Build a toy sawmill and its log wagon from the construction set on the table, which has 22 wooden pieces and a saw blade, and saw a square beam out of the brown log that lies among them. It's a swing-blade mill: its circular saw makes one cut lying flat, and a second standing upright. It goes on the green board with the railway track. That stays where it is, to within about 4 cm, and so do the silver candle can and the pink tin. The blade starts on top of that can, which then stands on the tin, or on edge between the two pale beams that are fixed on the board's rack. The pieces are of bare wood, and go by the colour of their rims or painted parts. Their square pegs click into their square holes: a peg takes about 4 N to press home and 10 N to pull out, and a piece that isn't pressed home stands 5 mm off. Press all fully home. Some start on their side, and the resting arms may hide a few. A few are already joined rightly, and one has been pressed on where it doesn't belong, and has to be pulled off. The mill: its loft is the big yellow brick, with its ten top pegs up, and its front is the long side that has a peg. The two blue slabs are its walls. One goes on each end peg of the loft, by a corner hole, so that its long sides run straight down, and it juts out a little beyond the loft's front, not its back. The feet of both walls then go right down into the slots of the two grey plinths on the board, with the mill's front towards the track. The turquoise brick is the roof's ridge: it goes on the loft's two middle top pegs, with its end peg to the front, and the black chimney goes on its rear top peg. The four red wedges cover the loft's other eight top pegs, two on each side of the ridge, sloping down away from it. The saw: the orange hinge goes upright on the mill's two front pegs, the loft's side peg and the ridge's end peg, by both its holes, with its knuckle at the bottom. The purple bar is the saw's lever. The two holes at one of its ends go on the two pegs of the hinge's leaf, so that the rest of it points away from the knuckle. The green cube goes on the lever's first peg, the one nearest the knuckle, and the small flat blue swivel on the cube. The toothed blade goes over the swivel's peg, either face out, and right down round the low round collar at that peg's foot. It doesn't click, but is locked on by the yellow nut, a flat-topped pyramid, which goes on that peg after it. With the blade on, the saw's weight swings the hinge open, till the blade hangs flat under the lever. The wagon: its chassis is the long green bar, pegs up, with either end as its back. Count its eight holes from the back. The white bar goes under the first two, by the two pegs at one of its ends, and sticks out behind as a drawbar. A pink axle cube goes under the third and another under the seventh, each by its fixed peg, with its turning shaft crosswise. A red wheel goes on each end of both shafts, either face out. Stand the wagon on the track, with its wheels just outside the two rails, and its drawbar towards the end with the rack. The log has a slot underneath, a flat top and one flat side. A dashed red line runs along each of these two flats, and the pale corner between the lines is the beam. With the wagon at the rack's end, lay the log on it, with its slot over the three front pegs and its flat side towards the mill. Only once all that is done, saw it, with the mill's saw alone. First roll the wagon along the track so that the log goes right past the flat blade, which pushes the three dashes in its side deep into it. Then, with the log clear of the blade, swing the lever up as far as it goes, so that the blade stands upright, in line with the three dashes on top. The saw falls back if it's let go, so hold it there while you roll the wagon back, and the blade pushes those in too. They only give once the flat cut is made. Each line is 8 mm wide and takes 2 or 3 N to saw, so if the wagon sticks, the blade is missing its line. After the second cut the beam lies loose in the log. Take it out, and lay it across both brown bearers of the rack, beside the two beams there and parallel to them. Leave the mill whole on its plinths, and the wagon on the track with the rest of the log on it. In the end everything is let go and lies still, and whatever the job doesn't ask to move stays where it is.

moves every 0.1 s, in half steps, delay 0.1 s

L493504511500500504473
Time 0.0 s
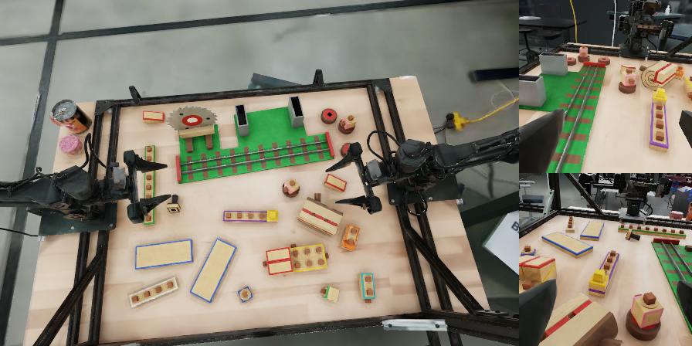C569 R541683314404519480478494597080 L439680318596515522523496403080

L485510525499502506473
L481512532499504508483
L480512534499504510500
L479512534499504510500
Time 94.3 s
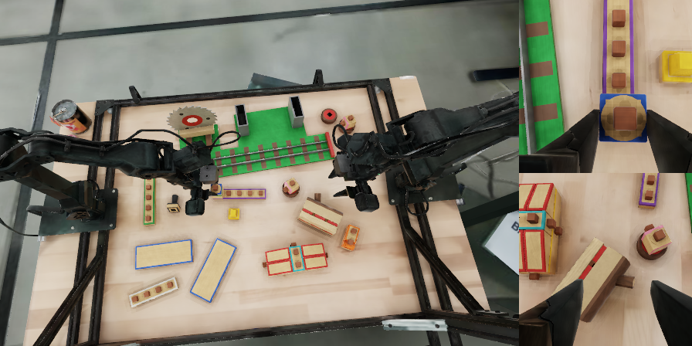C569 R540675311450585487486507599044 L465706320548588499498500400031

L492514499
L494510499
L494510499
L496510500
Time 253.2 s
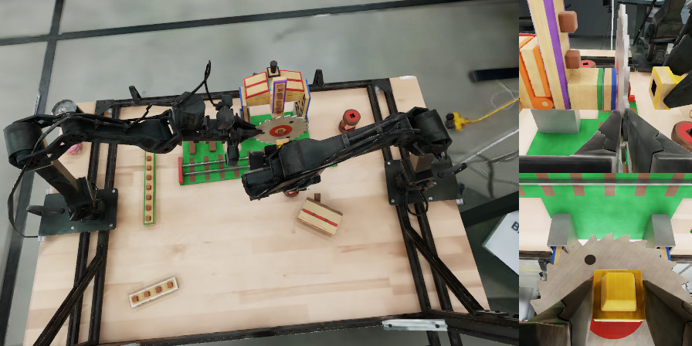C569 R511677341493571570401500489031 L498673350596526512513501401003

R501504506
L500498504
L497496506498498500497
L499496506
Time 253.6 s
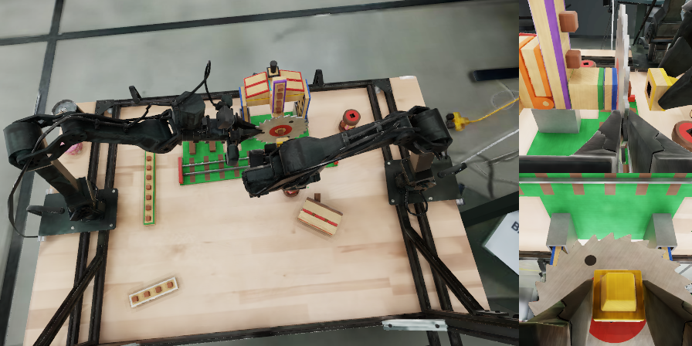C569 R511678342493571570401500489031 L498673350596526512512501401003

L500496504
L500496502
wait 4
R499500514
R495500526502500498490
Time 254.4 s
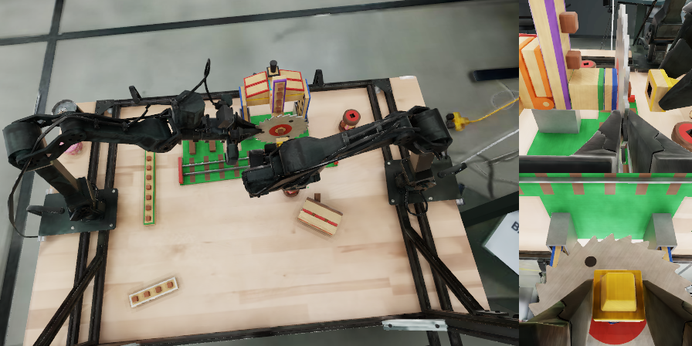C569 R511678342493571570401500489031 L498673350596526512512500401003

R497500526
R498500516
R499500508
R499502506
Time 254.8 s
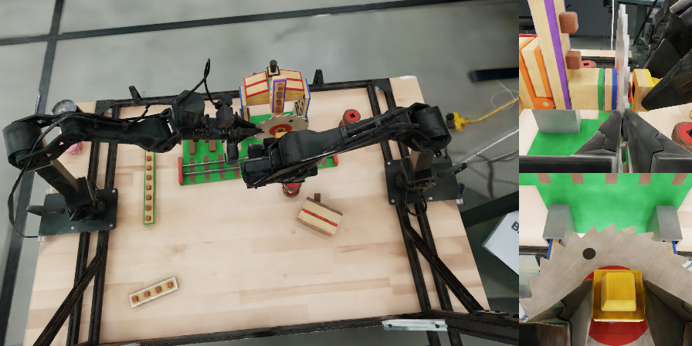C569 R510678346493570571401501489031 L498673350596526512513500401003

R500504504
R502502502
R504498500
R502496500
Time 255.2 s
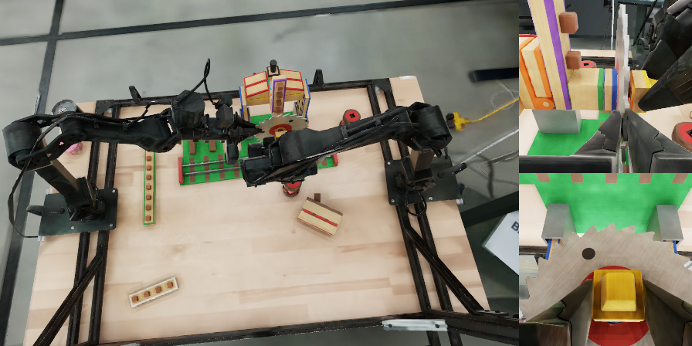C569 R510678347493570571401501489031 L498673350596526512513500401003

R498496502
R496500502
R496504500
R500506502
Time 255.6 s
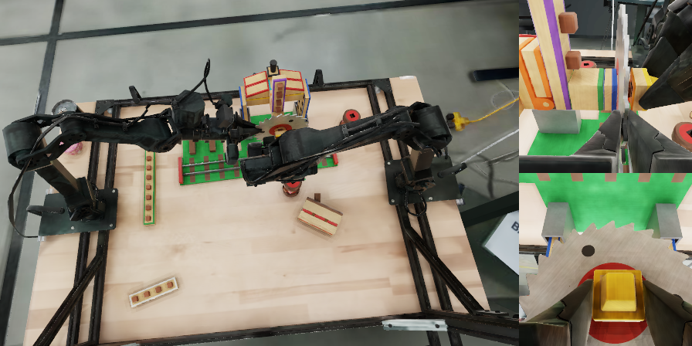C569 R510677347493570571401501489031 L498673350596526512513500401003

R502506502
R502502502
R502498502
R500496504
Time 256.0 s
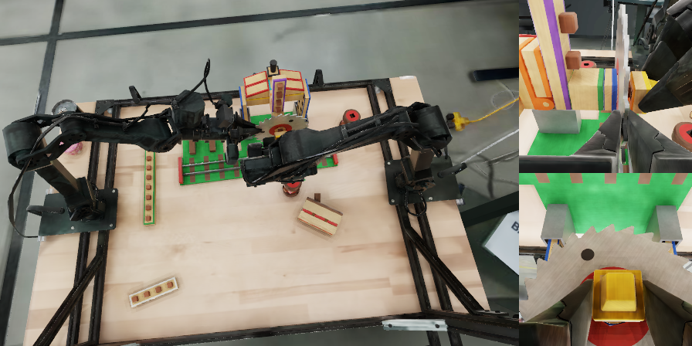C569 R510678347493570571401501489031 L498673350596526512513500401003

R499498506
R499498506
R500500504
hold
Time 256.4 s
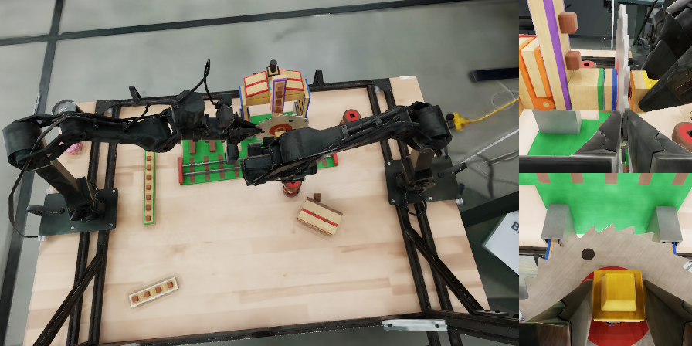C569 R510678347493571570401502488031 L498673350596526512513500401003

R502500504
R502500504
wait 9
R502500498
R503500494
R501500490
R499500488
R501502488
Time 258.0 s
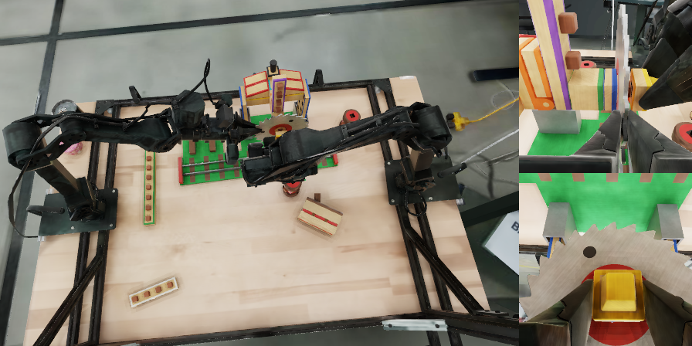C569 R510678347493570571401502489031 L498673350596526512513500401003

R501500488
R501500492
hold
hold
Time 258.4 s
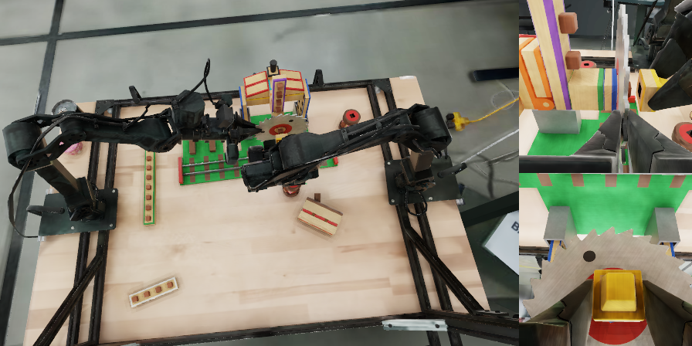C569 R511678345493570571401501489031 L498673350596526512513500401003

hold
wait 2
R498502502498500502490
R495498508496500502490
R497500506
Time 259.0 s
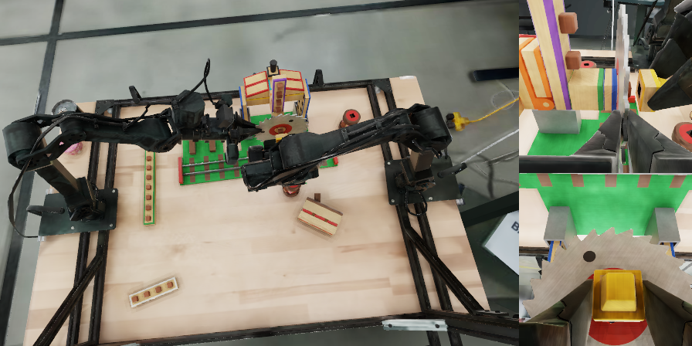C569 R510678345493570571401501489031 L498673350596526512513500401003

hold
R500500502
R499500508
R499500508
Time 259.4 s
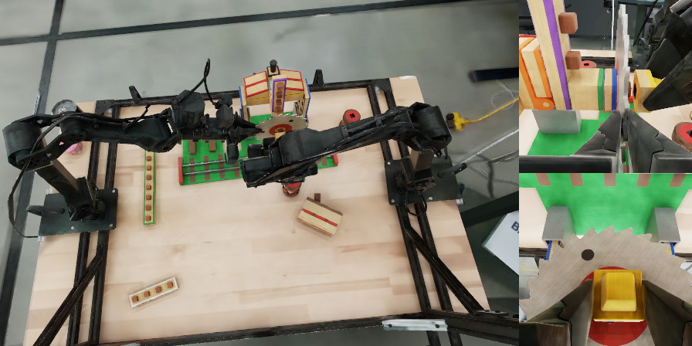C569 R510678346493571570401501489031 L498673350596526512513500401003

R499500510
R499500510
R499500512
R501500510
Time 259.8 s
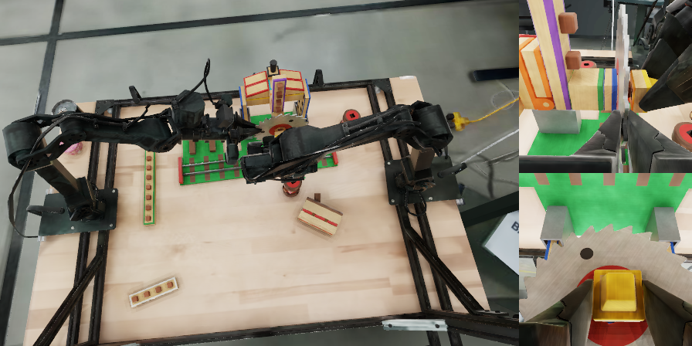C569 R510678347492572569401501488031 L498673351596526512513500401003

R501500508
R499500506
R499500506
R501500506
R501500506
R499500506
R501500506
R499500506
R501500506
R501498506
R499500506
R499500506
R504500502
R506500497
R506500499
